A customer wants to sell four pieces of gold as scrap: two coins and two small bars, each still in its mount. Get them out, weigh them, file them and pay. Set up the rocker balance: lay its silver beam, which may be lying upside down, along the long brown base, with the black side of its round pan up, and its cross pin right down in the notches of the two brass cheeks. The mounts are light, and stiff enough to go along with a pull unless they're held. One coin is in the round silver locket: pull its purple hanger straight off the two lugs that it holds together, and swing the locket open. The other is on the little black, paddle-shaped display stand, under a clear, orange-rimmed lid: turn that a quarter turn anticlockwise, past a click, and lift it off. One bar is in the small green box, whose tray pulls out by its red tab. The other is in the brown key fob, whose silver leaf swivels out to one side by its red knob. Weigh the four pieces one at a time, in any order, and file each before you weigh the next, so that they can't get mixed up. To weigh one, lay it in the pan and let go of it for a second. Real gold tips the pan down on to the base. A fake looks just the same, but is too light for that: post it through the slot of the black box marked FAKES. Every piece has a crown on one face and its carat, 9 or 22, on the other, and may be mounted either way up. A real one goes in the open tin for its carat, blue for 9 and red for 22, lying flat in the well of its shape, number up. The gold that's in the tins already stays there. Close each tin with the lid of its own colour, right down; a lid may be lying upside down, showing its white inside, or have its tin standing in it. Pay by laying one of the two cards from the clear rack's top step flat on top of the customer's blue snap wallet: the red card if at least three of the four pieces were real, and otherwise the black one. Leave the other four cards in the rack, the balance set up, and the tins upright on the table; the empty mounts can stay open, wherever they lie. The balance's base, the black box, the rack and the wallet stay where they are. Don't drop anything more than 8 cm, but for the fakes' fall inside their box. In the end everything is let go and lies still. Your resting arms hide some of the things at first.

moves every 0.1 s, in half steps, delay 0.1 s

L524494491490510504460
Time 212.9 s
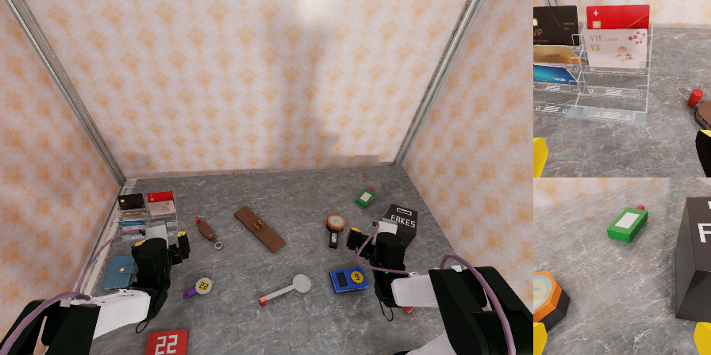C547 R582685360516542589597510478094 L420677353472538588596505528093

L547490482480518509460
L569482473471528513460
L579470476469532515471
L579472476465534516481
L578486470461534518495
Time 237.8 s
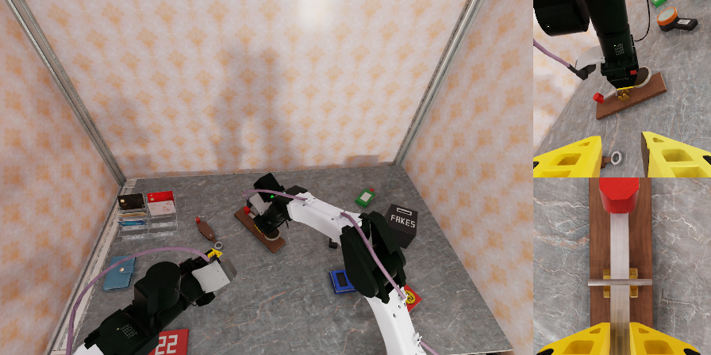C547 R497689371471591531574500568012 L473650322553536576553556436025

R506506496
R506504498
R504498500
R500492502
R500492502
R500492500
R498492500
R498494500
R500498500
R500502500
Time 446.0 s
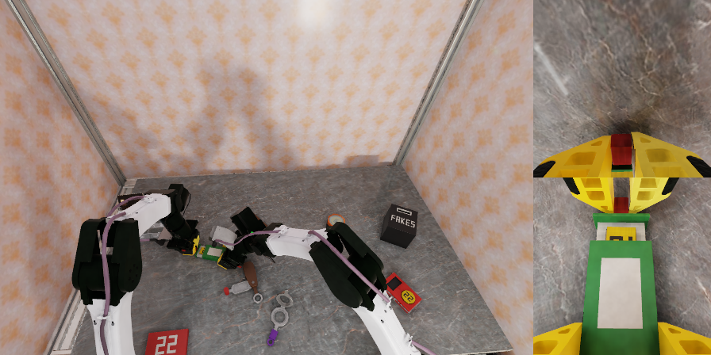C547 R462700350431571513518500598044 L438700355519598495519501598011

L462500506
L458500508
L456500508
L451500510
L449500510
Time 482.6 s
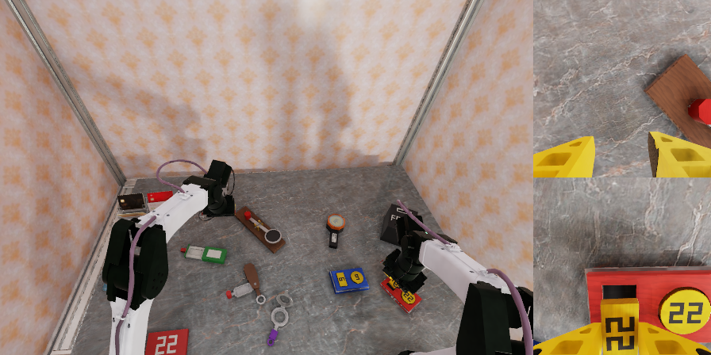C547 R593693325514598510555501416022 L463685382504591540600495503033

R502518500
R502516500
R502514500
R502514498
R502514498
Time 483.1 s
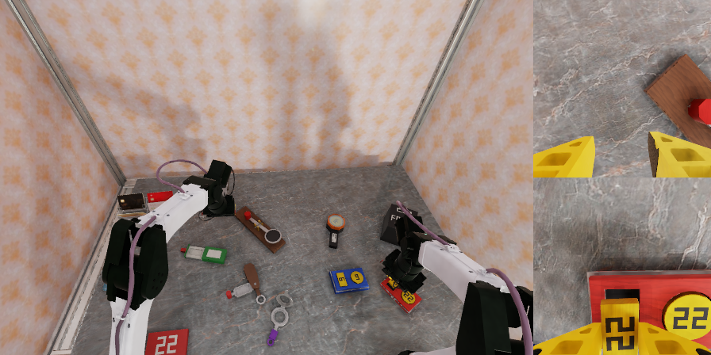C547 R593694325514598511555501416022 L463685382504591540600495503033

R502514498
R502510498
R502506498
hold
hold
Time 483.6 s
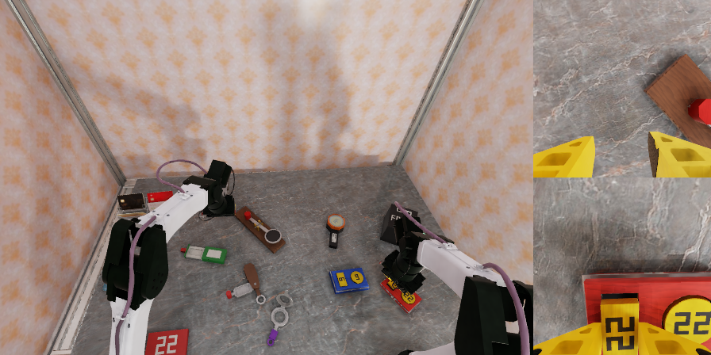C547 R593695325515599509555500416022 L463685382504591540600495503033

hold
hold
R498502500
R496502500
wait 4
R498502500
R498506500
R498508500
R500510500
R500506502
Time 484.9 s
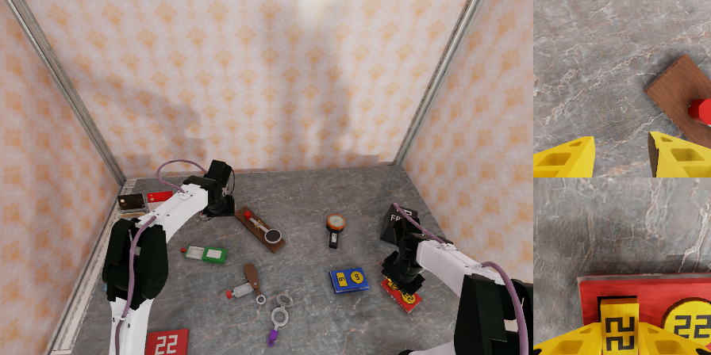C547 R593697325515598509554499416022 L463685382504591540600495503033

R500504500
hold
hold
R498502500500500500514
R498502500500500500514
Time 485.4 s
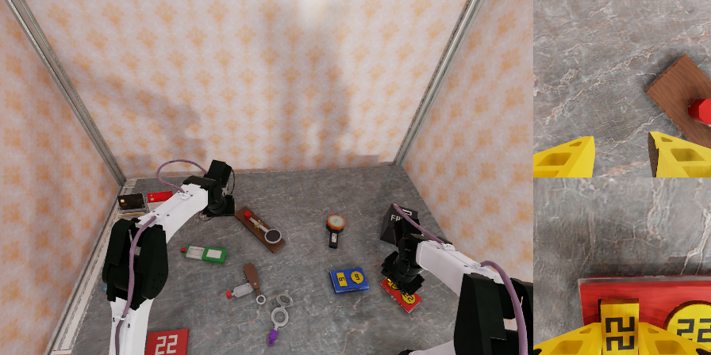C547 R594697324515598508554498416025 L463685382504591540600495503033

R498502502502500500510
R494502508
R494502508
R494502508
R494488508
R494472508
R494462508
R494452510
R493452512506498504500
R494456510
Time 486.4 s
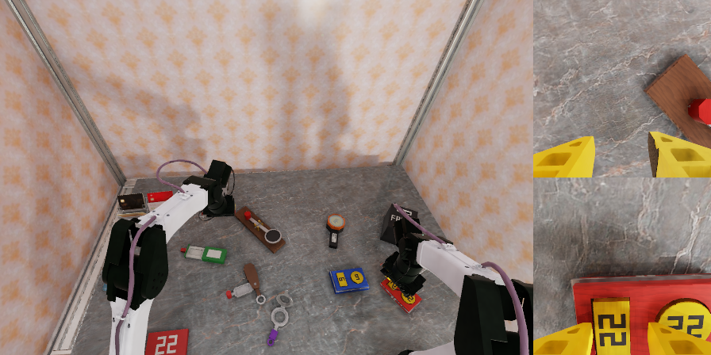C547 R594695325517598508554498416035 L463685382504591540600495503033

R492466504
R492470500
R494470502
R494470504
R496474504
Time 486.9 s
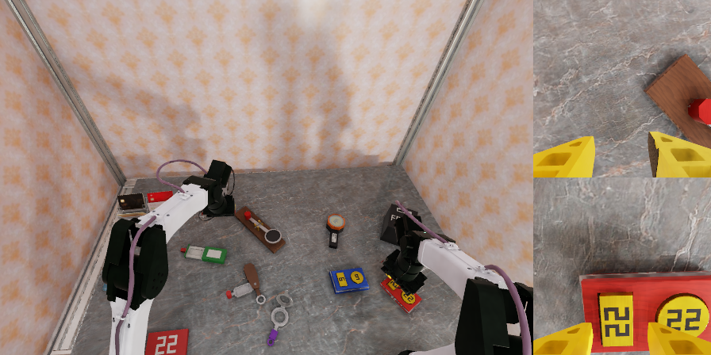C547 R594693325516598509554499416035 L463685382504591540600495503033

R496486500
R498496496
hold
hold
hold
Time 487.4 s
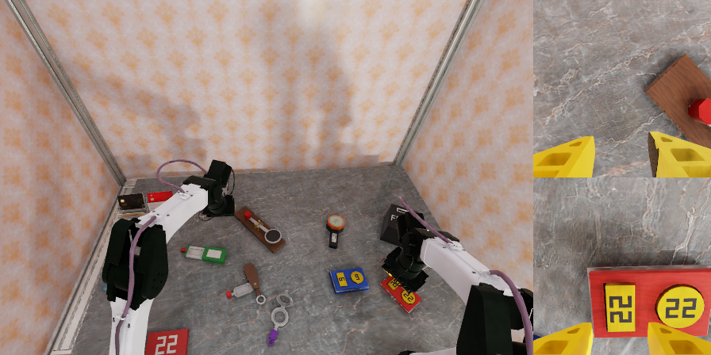C547 R593691325515599509554500416035 L463685382504591540600495503033

R502500504
R502500504
R500500504
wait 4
R485480515506492494500
R469460529512484491500
R450448540519474485500
R446446541521472481500
R463464526515480481500
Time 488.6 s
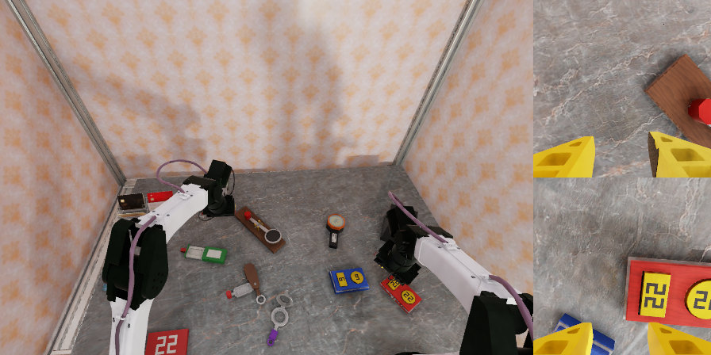C547 R585684331516597521566505425035 L463685382504591540600495503033

R463474530517480479500
R458480538523478477500
R446484549529472475500
R443488561535470476500
R445504565537468476500
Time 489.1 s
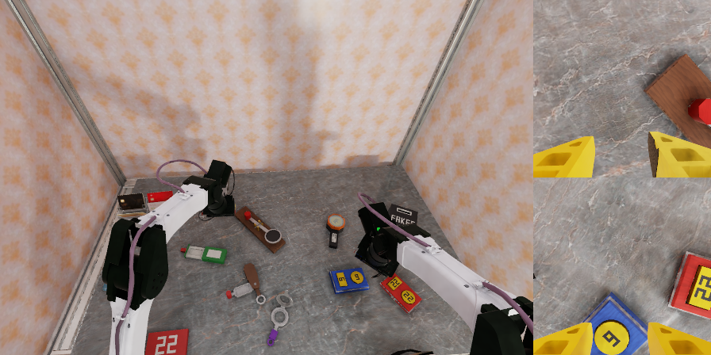C547 R574681336519593533580505440035 L463685382504591540600495503033

R445518563535468474500
R468526545525478479500
R468538547523480479500
R470544545523480479500
R464548540523480481500
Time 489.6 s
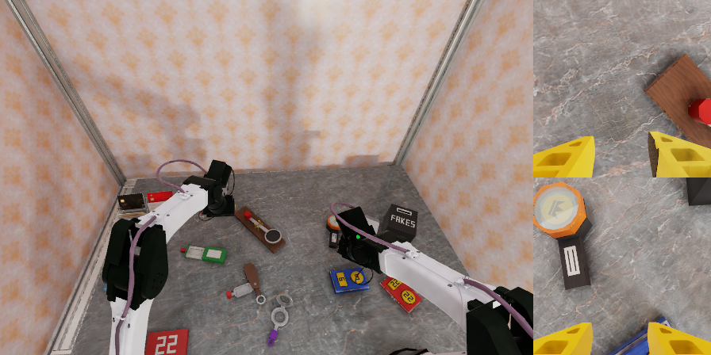C547 R562683346519583553591505459035 L463685382504591540600495503033

R470546535521482483500
R478536535521488485500
R482534531519490487500
R485532523515492489500
R491528516512494491500
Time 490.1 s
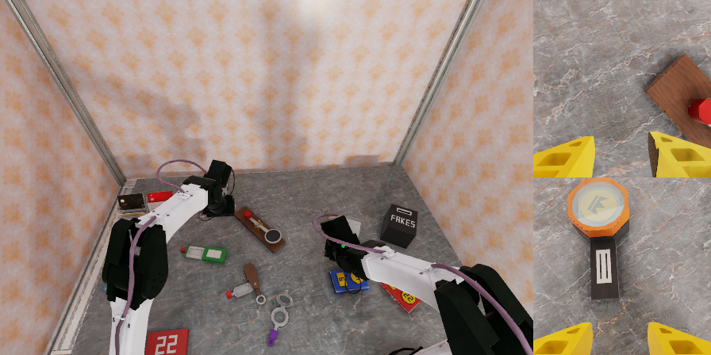C547 R556689351517577562595502470035 L463685382504591540600495503033

R495526512510496490500
R498528508508498492500
R498532506508498492500
R498534504506498490500
R498534502506496490500
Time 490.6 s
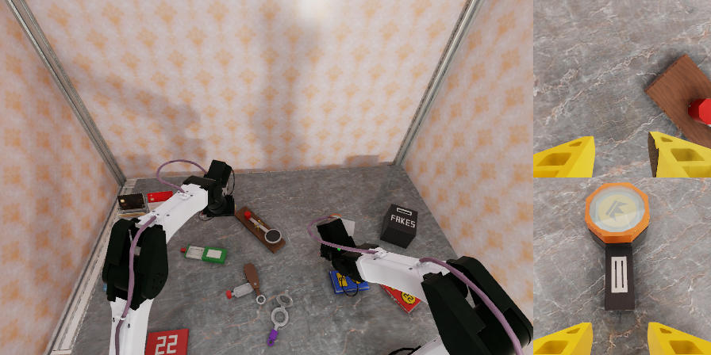C547 R554691354516574565597502474035 L463685382504591540600495503033

R502528502506498492500
R506524498504500494500
R506520498504502494500
R508520496502502494500
R508522494502502494500
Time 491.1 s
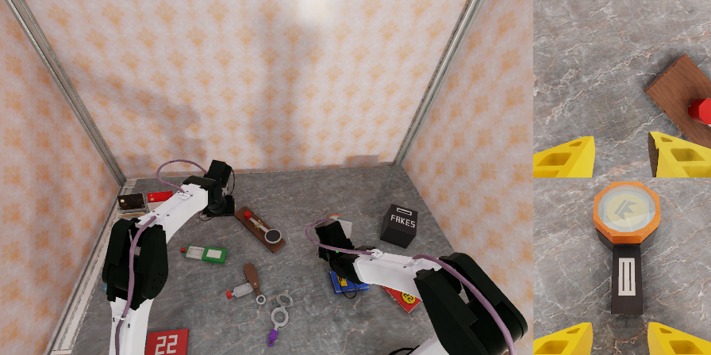C547 R553692355515572567597502476035 L463685382504591540600495503033

R508522492500502494500
R506518494500502494500
R504508498
hold
hold
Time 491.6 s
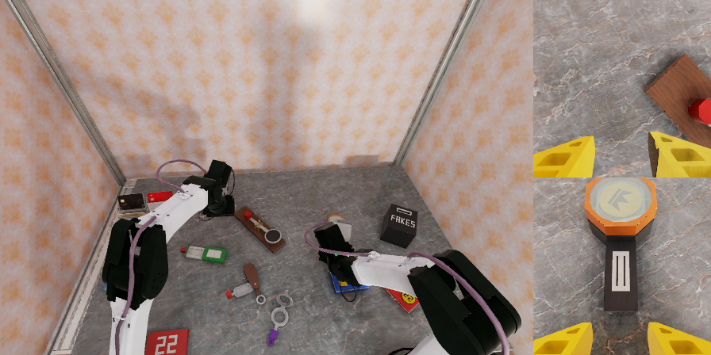C547 R554694354518572567597499475035 L463685382504591540600495503033

hold
hold
hold
R502512506
R503520514
R503518514
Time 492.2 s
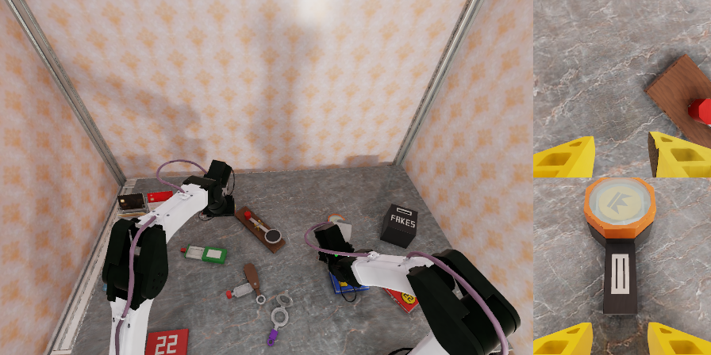C547 R554696354518572567597499475035 L463685382504591540600495503033

R503512518
R503506522
R503506522504500504500
R507506524504500504500
R505504526504500506500
